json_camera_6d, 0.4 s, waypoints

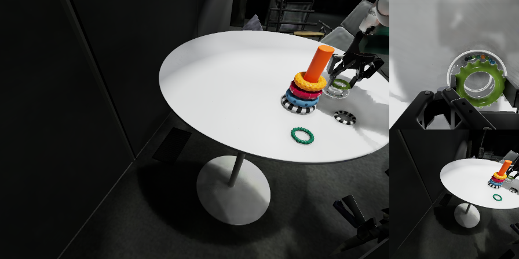R 507 -158 650, 1 68 73, -97 -17 16, 61. Camera 408, 0 -68 -73
{"arm": {"position": [0.507, -0.158, 0.650], "rotation": [-0.235, 0.714, -0.660, -0.972, -0.169, 0.163], "gripper": 0.061}}

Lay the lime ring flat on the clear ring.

{"arm": {"position": [0.505, -0.158, 0.654], "rotation": [-0.222, 0.710, -0.669, -0.975, -0.163, 0.150], "gripper": 0.021}}
